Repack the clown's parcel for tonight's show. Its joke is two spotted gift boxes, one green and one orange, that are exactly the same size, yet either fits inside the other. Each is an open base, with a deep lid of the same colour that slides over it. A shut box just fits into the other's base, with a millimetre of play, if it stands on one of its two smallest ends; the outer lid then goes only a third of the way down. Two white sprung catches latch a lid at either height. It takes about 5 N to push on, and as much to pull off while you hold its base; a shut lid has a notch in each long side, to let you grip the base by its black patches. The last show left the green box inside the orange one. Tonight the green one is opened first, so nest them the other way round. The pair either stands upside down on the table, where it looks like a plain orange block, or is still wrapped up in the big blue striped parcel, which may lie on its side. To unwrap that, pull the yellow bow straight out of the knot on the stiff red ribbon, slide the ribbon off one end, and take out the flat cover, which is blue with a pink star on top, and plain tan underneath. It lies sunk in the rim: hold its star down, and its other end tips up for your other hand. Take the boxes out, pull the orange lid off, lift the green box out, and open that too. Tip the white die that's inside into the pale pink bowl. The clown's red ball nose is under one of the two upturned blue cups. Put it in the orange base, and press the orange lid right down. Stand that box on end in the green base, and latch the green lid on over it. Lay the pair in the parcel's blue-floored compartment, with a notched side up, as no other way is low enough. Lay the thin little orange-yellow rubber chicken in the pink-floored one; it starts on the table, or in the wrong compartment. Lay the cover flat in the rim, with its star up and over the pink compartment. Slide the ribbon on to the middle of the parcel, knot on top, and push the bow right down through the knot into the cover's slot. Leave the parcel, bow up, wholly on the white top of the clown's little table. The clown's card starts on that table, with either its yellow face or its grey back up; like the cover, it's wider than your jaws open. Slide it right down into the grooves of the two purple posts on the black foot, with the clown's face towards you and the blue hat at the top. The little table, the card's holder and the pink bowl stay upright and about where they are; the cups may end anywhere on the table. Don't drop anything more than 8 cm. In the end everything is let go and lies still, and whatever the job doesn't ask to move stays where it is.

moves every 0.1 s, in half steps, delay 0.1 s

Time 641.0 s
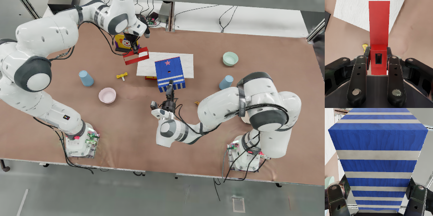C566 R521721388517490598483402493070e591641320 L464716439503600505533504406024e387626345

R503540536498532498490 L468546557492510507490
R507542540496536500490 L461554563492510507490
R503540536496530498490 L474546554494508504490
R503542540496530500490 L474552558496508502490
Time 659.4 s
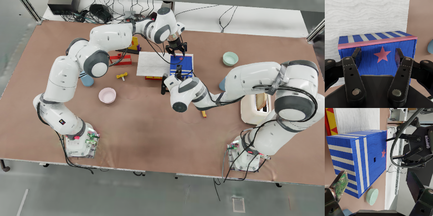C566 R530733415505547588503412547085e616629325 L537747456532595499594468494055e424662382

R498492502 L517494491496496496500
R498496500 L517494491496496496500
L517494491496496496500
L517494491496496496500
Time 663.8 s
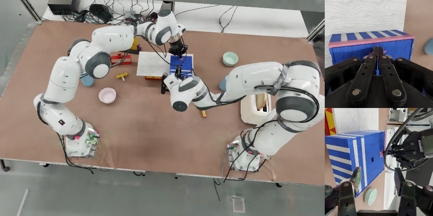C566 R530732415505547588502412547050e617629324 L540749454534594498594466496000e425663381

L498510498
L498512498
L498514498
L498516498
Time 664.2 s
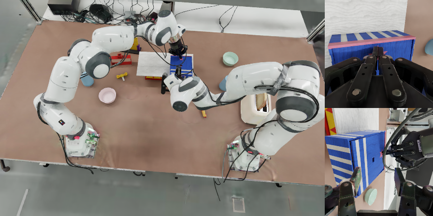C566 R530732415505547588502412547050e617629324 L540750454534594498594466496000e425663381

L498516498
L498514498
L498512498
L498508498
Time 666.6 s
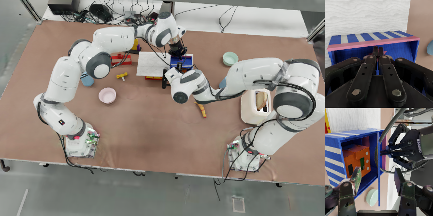C566 R532733422506553585503415553050e616629327 L539752454534594498594466496000e426664382

R494518531
R494510527502494502500
R494508525502494502500
R494506525502494502500
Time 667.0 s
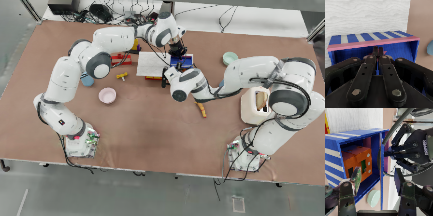C566 R532736424507554584503416554050e614630329 L539752454534594498594466496000e426664382

R494508527502494502500
R494508529502494504500
R496508524502494504500
R495506518502494504500
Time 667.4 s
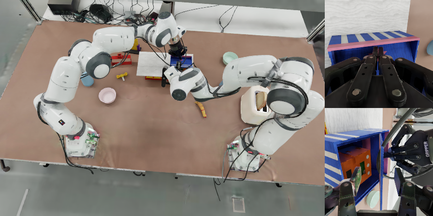C566 R532737426507554584502416554050e613631330 L539752454534594498594466496000e426664382

R495502514502494504500
R495500512502494504500
R495500512502494504500
R495500510502494504500
R495500510502494504500
R495500510502494504500
R495500510502494504500
R495500510502494504500
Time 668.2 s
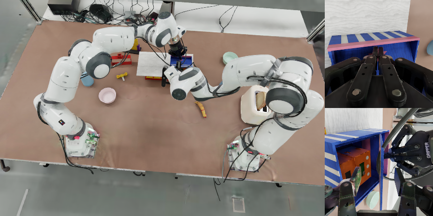C566 R532737427507553584501415553050e613631331 L539752454534594498594466496000e426664382

R499502510
R500502506
hold
hold
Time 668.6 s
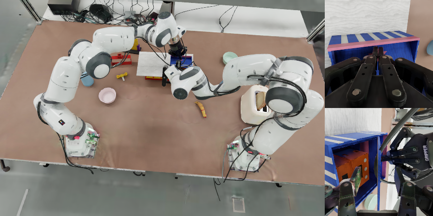C566 R531737429504553585501415553050e613631331 L539752454534594498594466496000e426664382

hold
hold
hold
hold
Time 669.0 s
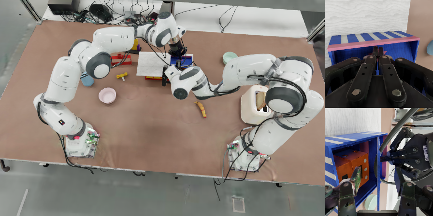C566 R531737429504553585501415553050e613631331 L539752454534594498594466496000e426664382

R502502498500500502460
R502502498500500500460
R502500498500500500460
R504500498500500500466
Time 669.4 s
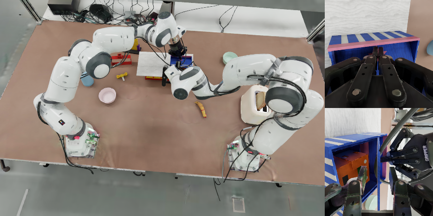C566 R531737429504553585502415553026e613631331 L539752454534594498594466496000e426664382

R504500498500500500482
R504500498500500500491
hold
R504498500
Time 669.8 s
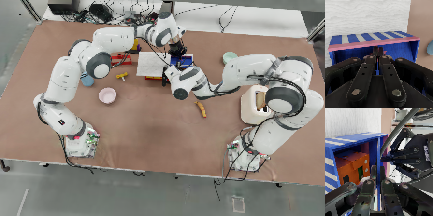C566 R531738428503553585502415553004e613631331 L539752454534594498594466496000e426663382

R504498500
R504498500
R504498500
R504498500
R504498500
R504498500
hold
hold
R504498500
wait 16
R499484490 L496474502
R498468478 L492446501
R498452468 L486418499
R497440458 L480396502500498502500
R494428450 L451390488500498506500
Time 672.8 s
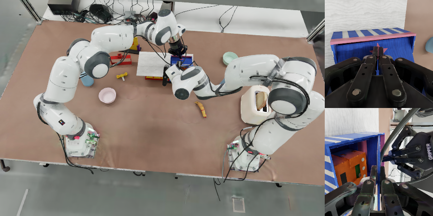C566 R531734428503552585503415552004e616630329 L539747453534594497594466495000e424661380

R494418450 L426392474501496512500
R471426460504500494496 L411412467501496514500
R448436470512500493496 L403430461503494516500
R428452477516500493496 L399444464503494516500
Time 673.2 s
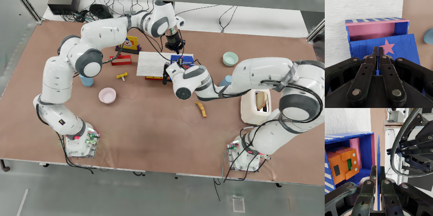C566 R531723423503550586504414550004e620628324 L532732449530595495595470494000e419652376

R405482489519500493496 L399454464505492516500
R386504501524500494497 L397460466505492516500
R370526510526500496497 L397462468507492514500
R389534514520500498496 L420472478507492512500
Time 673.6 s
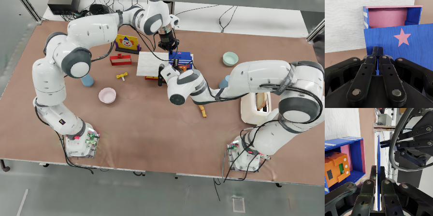C566 R524717421504540591502408540004e617629324 L520725442525597495597475494000e412643369

R389548516518500499496 L418476478507494510500
R391556514520500498496 L416478476507494510500
R387562513522500500496 L408476475507494510500
R404554505516500501496 L425478484509494507500
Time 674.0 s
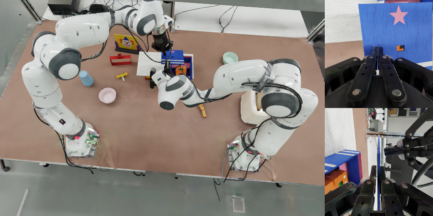C566 R513721423504530595501405530004e606634330 L510722436521598494597478494000e405636363

R404564503516500501496 L420478480508496505500
R406568503518502499496 L416478476508496503500
R402576505520502498496 L408480473508496501500
R416566502516502499496 L427482484508498499500
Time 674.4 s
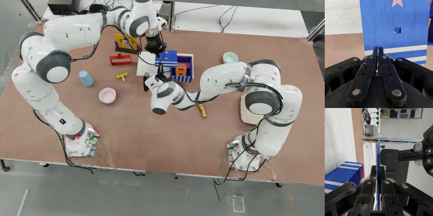C566 R504728424503522598500402522004e595642335 L499720431518598495598482495000e399632356

R416576502514502501496 L426482482508498497500
R418582504516502501496 L428484479508498493500
R416588504518500501496 L422488472507498491500
R430574501514502499497 L440488480507498489500
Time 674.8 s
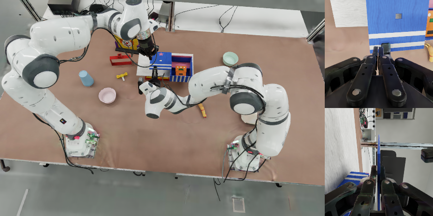C566 R495736425503514599500401514004e585651338 L488720426516599495598483495000e392628349

R432582501514502499496 L434490479507496487500
R432586501516502499496 L432492475507496487500
R428594501518502501496 L424498472507498485500
R434596499516502501496 L417504468507498483500
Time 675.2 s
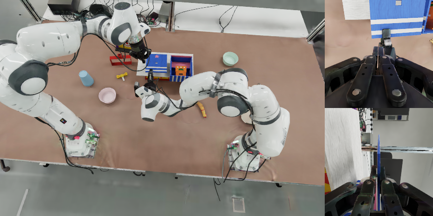C566 R488745426503508600500400508004e576662340 L478721421519598495598481496000e384626340

R440596497514502499496 L415506466507498481500
R448586496512502499496 L419506468507496481500
R458564495510502499497 L440500478509496483500
R467542494508502501496 L451496486509496485500
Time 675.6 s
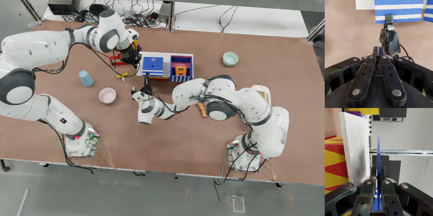C566 R483756427503503600499400503004e569674341 L466725414524597494597476496000e376625331

R477528492506502502496 L461494491509498485500
R481520491 L467494494507498487500
R485518489 L472492500507498487500
R487520489 L478488502507496487500
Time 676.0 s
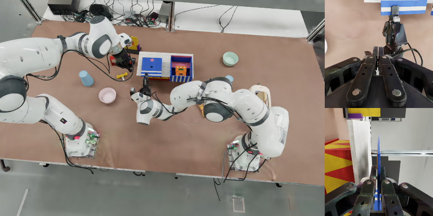C566 R481758428503502600500400502004e567679341 L459728410527596494596472496000e371625325

R487522487 L484484505507496487500
R487522487 L486482507509498489500
R487522487 L488482507509498489500
R487522487 L491482509509498489500
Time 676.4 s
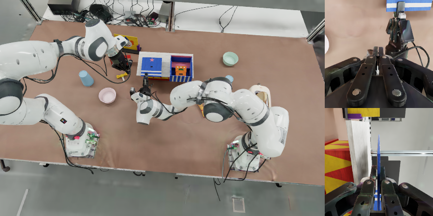C566 R481758428503501600500400501004e567679341 L456730408529595494595470496000e368626322

R489522487 L491480509507498489500
R489520489 L495478510507496489500
R491516493 L499476514507496491500
R496512498 L503474516507498491500
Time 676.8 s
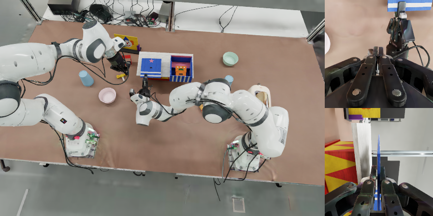C566 R480760426503500600500400500004e566680340 L454731407531595494595469496000e367626321

R498508500 L505472518507498491500
R498506500 L507472517507498491500
R498506498 L507472517507498491500
R498506498 L507472517507498491500
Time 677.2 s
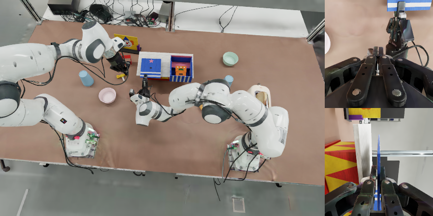C566 R479760426503500600500400500004e566681340 L454731407531595494595469496000e366626320

R498508498 L507472517508498493500
R498508498 L507474517508496493500
R498508498 L507474517508496493500
R500506498 L507474517508496493500
R500506498 L507474517508496493500
R500504498 L507474517508496493500
L505476514508498493500
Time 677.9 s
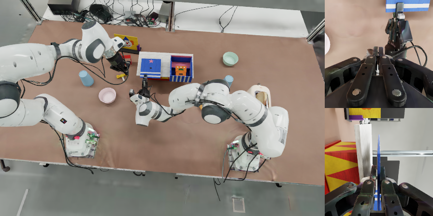C566 R479760426503500600500400500004e566682340 L454730408532595495595468496000e366626320

L503480510504498496500
L502488504
L502496502
hold
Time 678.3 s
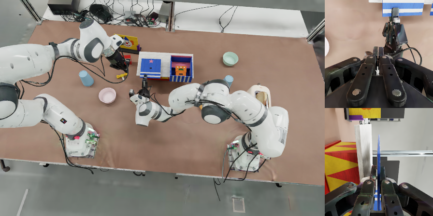C566 R479760426503500600500400500004e566682340 L454728409533594498594466496000e365627319

hold
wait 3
R502508500
R502514500500502498497
R502520500
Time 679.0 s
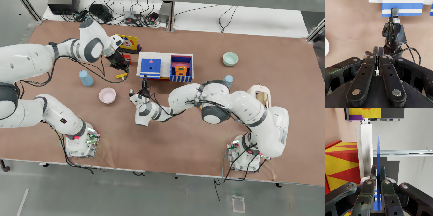C566 R479761426503500600500400500004e566683340 L454728409534594498594466496000e365627319

R502524500502504498497
R500520500
R500520500
R500518500
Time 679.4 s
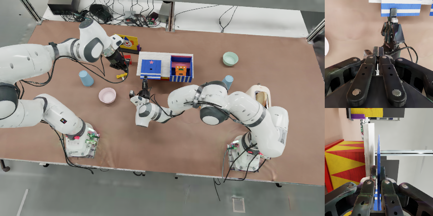C566 R479764426504499600499400499004e565685340 L454728409534594498594466496000e365627319

R500514500500504500497
R500510500
R502506500
R502504500
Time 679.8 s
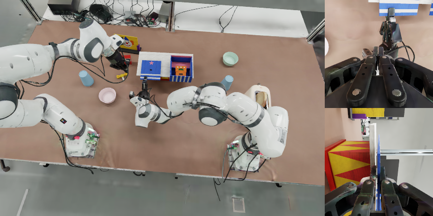C566 R479766426505498600499400498004e564688339 L454728409534594498594466496000e365627319

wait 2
R504502500
R504502500
R504502500
R504502500
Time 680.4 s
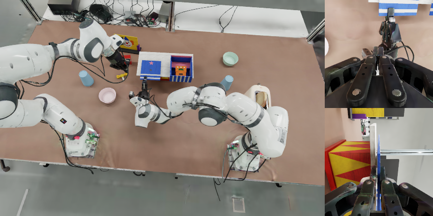C566 R479766426505498600500400498004e564688339 L454728409534594498594466496000e365627319

hold
hold
hold
hold
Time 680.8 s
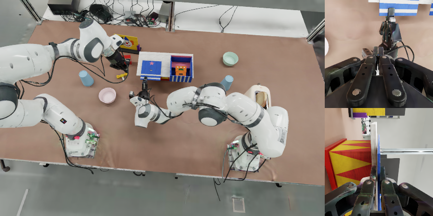C566 R479766426506498600500400498004e564688339 L454728409534594498594466496000e365627319

hold
R500498500500500498540
R500498500500500498540
R500498500500500500540
R500500500500500500540
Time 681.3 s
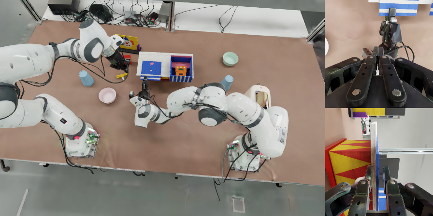C566 R479766426506498600499400498022e564688339 L454728409534594498594466496000e365627319

R500502500498500500540
R500502500498500500540
R500502500498500500532
R500502500498500500520
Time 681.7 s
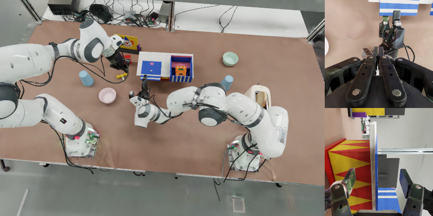C566 R479766426506498600499400498072e564688339 L454728409534594497594466496000e365627319

R500504500498500498507
hold
hold
hold
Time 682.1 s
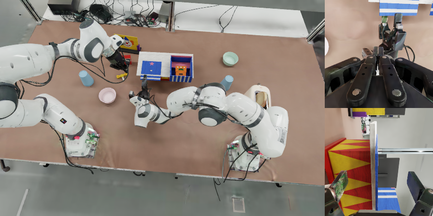C566 R479766426506498600499400498085e564688339 L454728409534594498594466496000e365627319

hold
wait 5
R498502470
R497500440
R498498442
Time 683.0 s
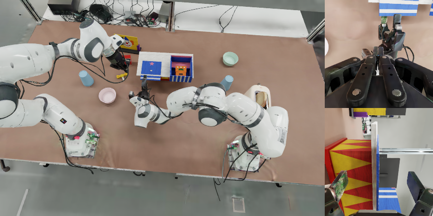C566 R479767425506499600499400499085e564688339 L455728409534594498594466496000e365627319

R514480443491502511500
R532464451479504520500
R550446476470506530500
R562430497463508537500
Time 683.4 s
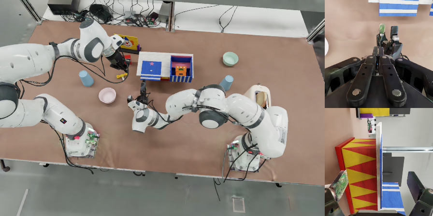C566 R478767417508506600503400505085e564685337 L455728409534594498594466496000e365627319

R571424515459506539500
R578426522457508541500
R582434520457508541500
R581442514457510541500
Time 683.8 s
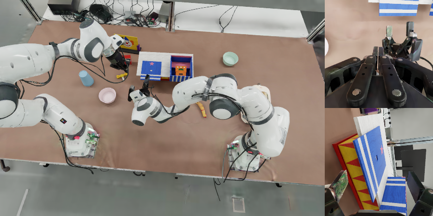C566 R483758419510528595521406525085e573669341 L455728409534594498594466496000e365627319

R581448508459512539500
R579450506461516537500
R577454504461518535500
R575456504461520535500
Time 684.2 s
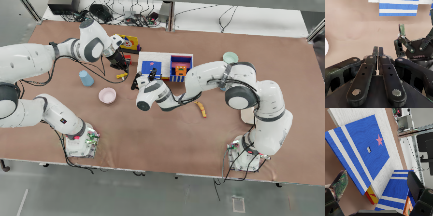C566 R491750423509551585540420544085e585654345 L455728409534594498594466496000e365627319

R573460507460522533500
R575462508462522529500
R573464509462522527500
R573468509462524525500
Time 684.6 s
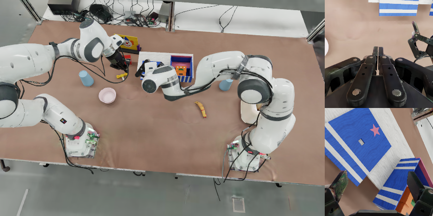C566 R498745426508570571559440553085e596646347 L455728409534594498594466496000e365627319

R571470507460526523500
R571472507459526521500
R569474507461526519500
R569476509461528517500
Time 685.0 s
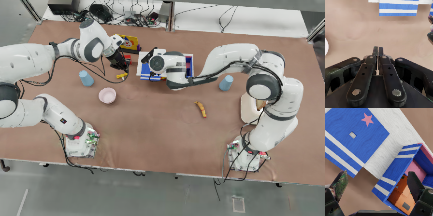C566 R506741428506585552574461555085e604642348 L455728409534594498594466496000e365627319

R567480509461530515500
R563480511461530513500
R561482511461532509500
R561484511458532507500
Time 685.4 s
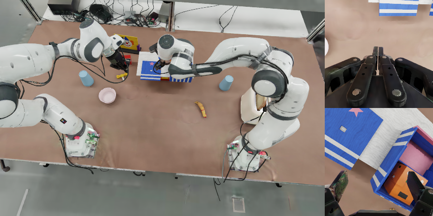C566 R514739431503595532585481549085e609640350 L455728409534594498594466496000e365627319

R559486510456532505500
R555492512456532503500
R551500514454534501500
R545508517454534501500
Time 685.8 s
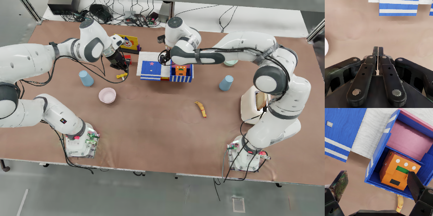C566 R523736433503599511593493536085e613641354 L455728409534594498594466496000e365627319

R544514519452534500500
R544516521452534500500
R544518523452534498500
R544520523452536496500
